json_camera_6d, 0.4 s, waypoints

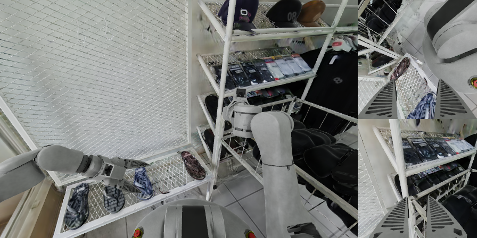R 265 -48 716, 24 -15 96, 97 9 -23, 47. L -158 258 632, 61 44 65, -22 89 -40, 101. Base. Camera 814, -4 -86 -51
{"right": {"position": [0.265, -0.048, 0.716], "rotation": [0.054, -0.985, -0.164, 0.969, 0.091, -0.230], "gripper": 0.047}, "left": {"position": [-0.158, 0.258, 0.632], "rotation": [0.759, -0.107, -0.642, -0.215, 0.890, -0.403], "gripper": 0.101}, "base": [0.000, 0.000, 0.000]}

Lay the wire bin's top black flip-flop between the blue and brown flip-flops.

{"right": {"position": [0.264, -0.048, 0.716], "rotation": [0.053, -0.985, -0.165, 0.969, 0.091, -0.230], "gripper": 0.048}, "left": {"position": [-0.158, 0.257, 0.632], "rotation": [0.759, -0.108, -0.642, -0.215, 0.890, -0.403], "gripper": 0.102}, "base": [-0.004, 0.003, -0.039]}
